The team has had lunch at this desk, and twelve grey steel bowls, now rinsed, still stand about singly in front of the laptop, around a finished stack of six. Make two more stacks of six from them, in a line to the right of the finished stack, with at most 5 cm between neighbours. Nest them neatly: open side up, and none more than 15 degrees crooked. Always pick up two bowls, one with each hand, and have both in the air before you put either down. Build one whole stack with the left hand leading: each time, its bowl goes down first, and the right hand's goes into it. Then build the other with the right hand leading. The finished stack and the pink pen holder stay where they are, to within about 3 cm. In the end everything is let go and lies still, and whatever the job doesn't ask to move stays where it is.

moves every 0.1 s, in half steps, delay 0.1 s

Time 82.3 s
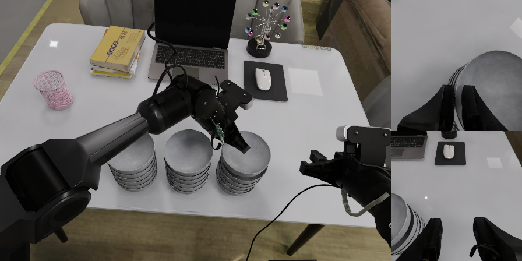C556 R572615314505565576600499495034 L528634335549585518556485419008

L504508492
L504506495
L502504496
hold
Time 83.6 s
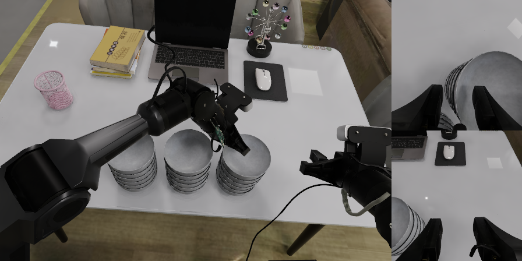C556 R572615314505565576600499494034 L528634334551584518556483419033

L457422513536482485500
L445406520545478480500
L440402524549478478500
L451424522541484484500
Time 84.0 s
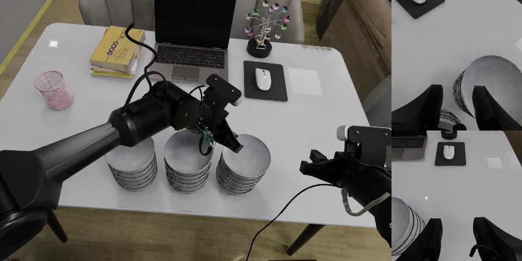C556 R572615314505565576600499494034 L521623335555575536562492422033

L465448520531490488500
L482474516518494494500
L493490513510496497500
L498496514507498500500
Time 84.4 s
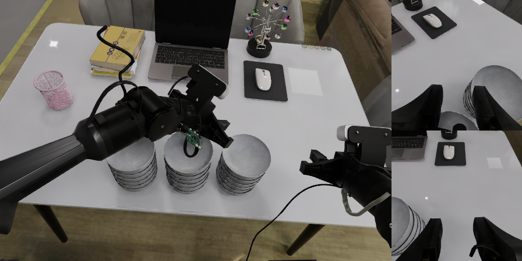C556 R572615314505565576600499494034 L516615336558566548566498425033

L498498514508498501500
L498498514508498501500
L498498514506498501500
L500496510
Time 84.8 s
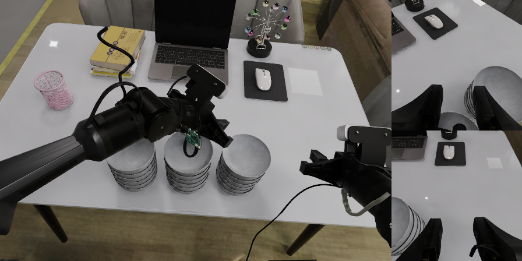C556 R572615314505565576600499494034 L516615337557565550566499425033

L500498507
L500498507
L502500506
L502500503
L502500503
hold
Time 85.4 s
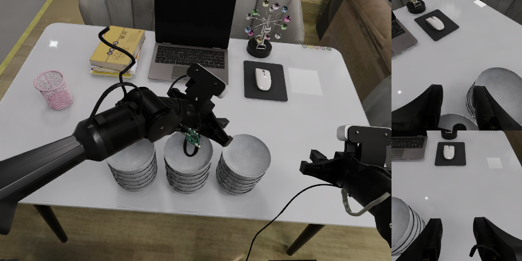C556 R572615314505565576600499494034 L516614337557565550566500425033

hold
hold
hold
hold
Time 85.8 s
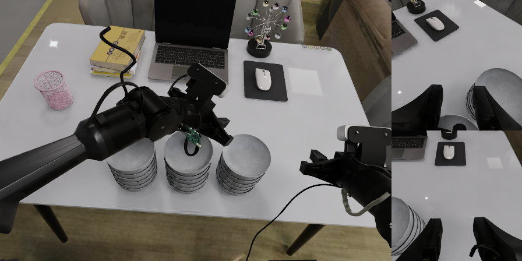C556 R572615314505565576600499494034 L516614338557565550566500425033

hold
hold
hold
hold
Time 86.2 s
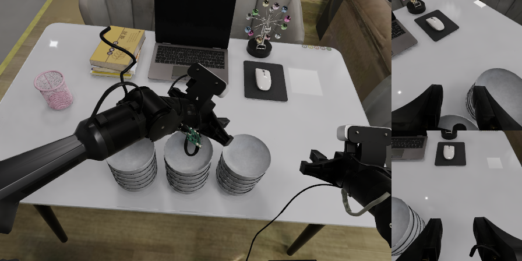C556 R572615314505565576600499494034 L516614338557565550566500425033

hold
hold
hold
hold
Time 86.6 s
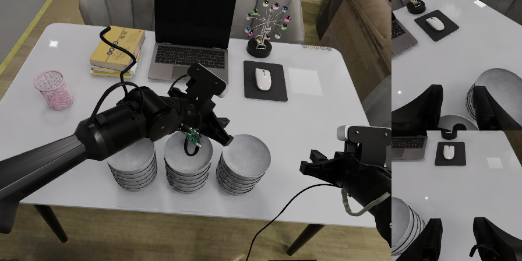C556 R572615314505565576600499494034 L516614338557565550566500425033

hold
hold
hold
hold
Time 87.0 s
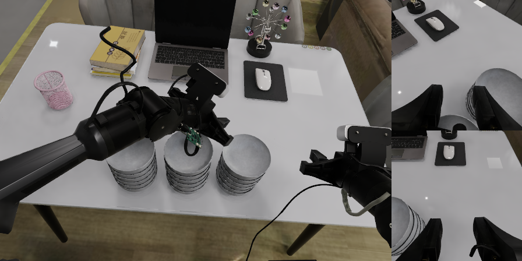C556 R572615314505565576600499494034 L516614338557565550566500425033

done
